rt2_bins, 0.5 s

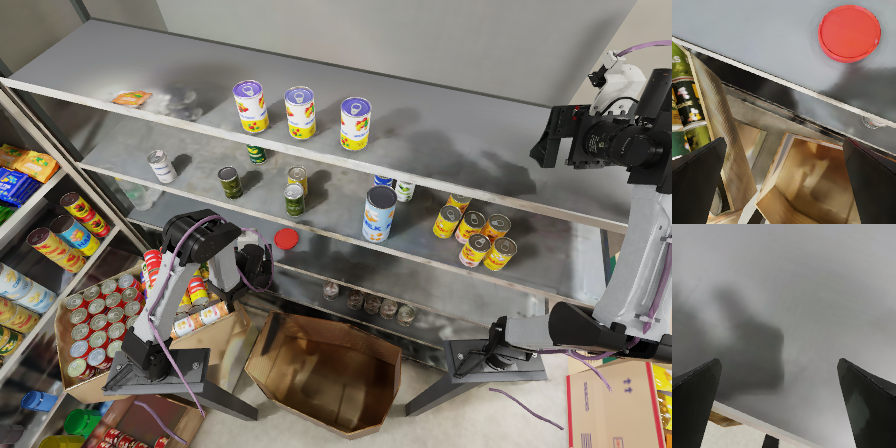R 272 -436 737, 84 3 -54, 3 -100 0, 87. L 356 244 178, 84 6 -54, 4 -100 -5, 87. Camera -187 -7 1199, 55 -2 -83, -3 -100 0

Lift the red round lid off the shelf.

0 128 128 128 128 128 128 0 167 86 59 123 92 119 0
